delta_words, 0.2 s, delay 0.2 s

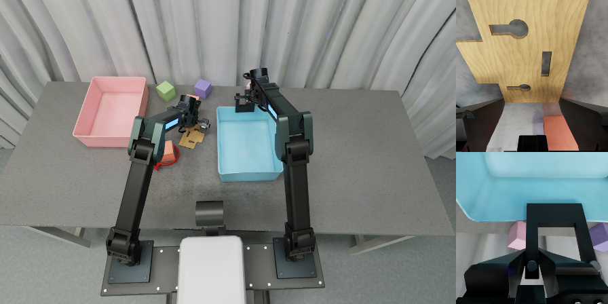R 120 839 731, -4 79 61, -100 0 -5, 16. L -136 980 693, 15 87 47, -95 0 31, 71. Camera 993, 1 87 49, 100 -1 0

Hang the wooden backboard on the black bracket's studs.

R up 2 away 1 tipaway 0 open 22 L near 1 tipaway 0 close 41
